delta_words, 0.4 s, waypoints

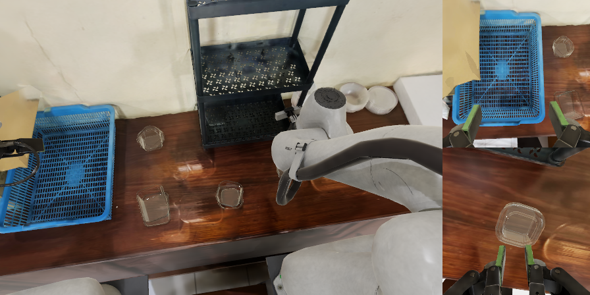R 233 853 399, -2 100 3, 93 0 38, 30. L -457 594 301, -5 89 46, 99 -2 15, 91. Camera 978, 0 89 46, 100 0 0

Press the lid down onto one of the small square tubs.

R right 3 down 48 away 12 tipnear 2 ccw 2 tipright 1 close 1
